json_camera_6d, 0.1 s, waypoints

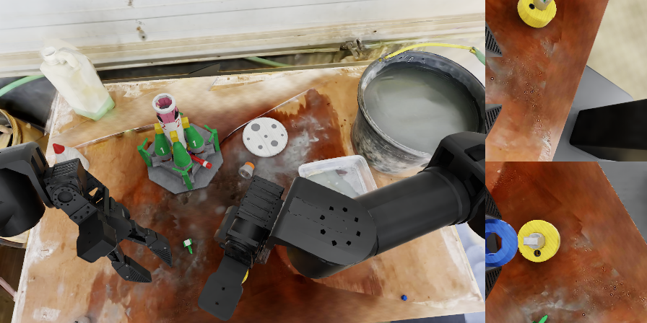R -1 175 634, -2 42 91, -90 -39 16, 45. L -173 215 644, 48 68 56, -80 60 -5, 46. Camera 761, 0 -44 -90
{"right": {"position": [-0.001, 0.175, 0.634], "rotation": [-0.426, 0.816, -0.391, -0.905, -0.395, 0.162], "gripper": 0.045}, "left": {"position": [-0.173, 0.215, 0.644], "rotation": [0.369, 0.424, -0.827, -0.798, 0.600, -0.048], "gripper": 0.046}}

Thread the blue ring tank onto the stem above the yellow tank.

{"right": {"position": [-0.001, 0.178, 0.636], "rotation": [-0.429, 0.814, -0.391, -0.903, -0.391, 0.177], "gripper": 0.000}, "left": {"position": [-0.159, 0.194, 0.672], "rotation": [0.393, 0.563, -0.727, -0.874, 0.474, -0.106], "gripper": 0.046}}
